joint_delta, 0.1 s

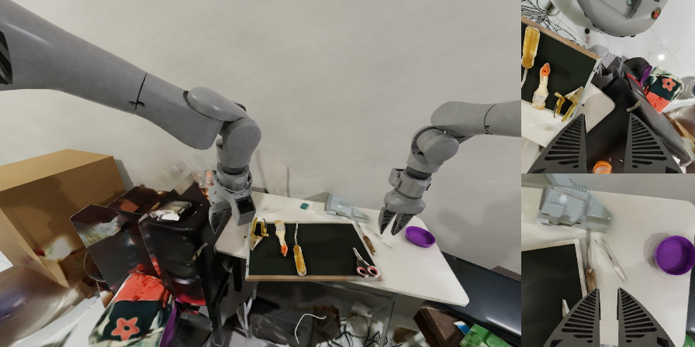R joints 60 -47 -135 -58 142 -65 -22, 574 -416 92, 10 -2 -99, -15 -99 0, 30. L joints -75 33 128 -120 -6 16 -66, 507 116 182, 28 15 -95, -45 89 1, 72. Base. Camera 44 27 616, 87 -1 -49, -1 -100 1

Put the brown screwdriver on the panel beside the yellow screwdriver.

R500500500500500500500501 L500500500500500500500503 B499493511
